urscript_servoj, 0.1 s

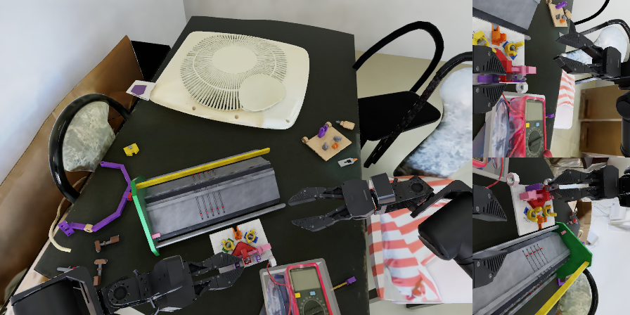R joints 1 -50 6 -121 -22 15 65, 387 -100 140, 11 88 -46, 98 -3 17, 41. L joints -86 88 -118 -140 42 4 -15, 286 62 126, 25 -84 -49, -97 -19 -17, 11. Camera 142 78 750, 57 -8 -82, -13 -99 0
servoj([0.0161, -0.8662, 0.1051, -2.1104, -0.3899, 0.2694, 1.1342]) # right
rq_move(157) # right
servoj([-1.5023, 1.5305, -2.0611, -2.4471, 0.7394, 0.0679, -0.2597]) # left
rq_move(229) # left

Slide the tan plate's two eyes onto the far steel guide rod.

servoj([0.0330, -0.8192, 0.0590, -2.0556, -0.3747, 0.2607, 1.1207]) # right
rq_move(155) # right
servoj([-1.5449, 1.5031, -2.0199, -2.4871, 0.7857, 0.1363, -0.2316]) # left
rq_move(255) # left
